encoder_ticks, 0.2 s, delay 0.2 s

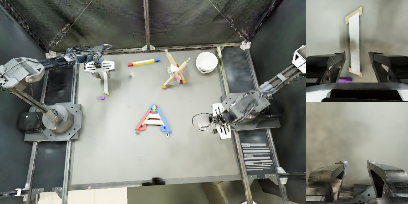R joints 29 -29 51 -6 60 28, -94 -275 126, -2 17 -99, 100 9 0, 33. L joints 46 1 34 1 54 -45, 228 251 61, 1 -1 -100, 4 -100 1, 38. Camera -283 1 1022, 34 -1 -94, -5 -100 -1
2383,1721,2623,1979,2733,2365,33,2567,2064,2434,2062,2658,1538,38

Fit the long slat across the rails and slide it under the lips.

2383,1721,2623,1979,2733,2365,34,2570,2069,2446,2062,2649,1524,38
